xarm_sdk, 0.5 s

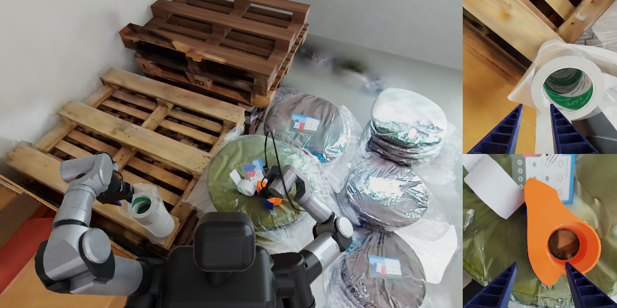R 387 -219 131, 27 11 -96, 31 -95 -2, 59. L 274 369 350, 6 1 -100, 23 -97 0, 36. Camera -84 -50 1247, 54 1 -84, -1 -100 -2
right.set_servo_cartesian([386.8, -219.3, 131.3, -178.8, -16.7, 17.5])
right.set_gripper_position(482)
left.set_servo_cartesian([274.3, 369.0, 350.2, 179.8, -3.4, 13.6])
left.set_gripper_position(297)

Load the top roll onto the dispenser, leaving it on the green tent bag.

right.set_servo_cartesian([398.9, -215.9, 87.3, -179.3, -16.8, 18.3])
right.set_gripper_position(478)
left.set_servo_cartesian([273.5, 368.7, 306.2, 179.8, -3.5, 13.4])
left.set_gripper_position(296)
